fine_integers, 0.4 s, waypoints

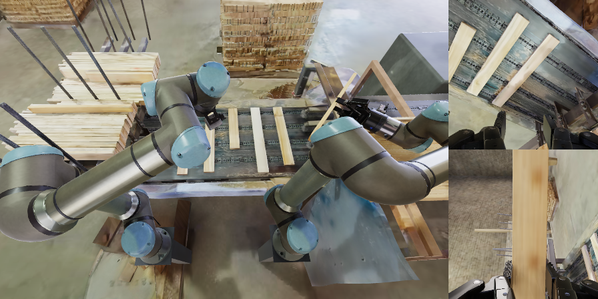R 462 -491 428, 64 77 1, 0 0 -100, 37. L 382 77 476, 42 28 -87, -56 83 0, 45. Camera -119 -33 1041, 53 1 -85, -2 -100 -2
46171,-49071,42792,-14972,5378,-5403,3701,38236,7717,47576,-7665,25175,2050,4455

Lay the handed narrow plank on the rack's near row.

51052,-33394,42850,-15418,3226,-3274,21,38314,-4704,47505,-1877,26120,535,4424
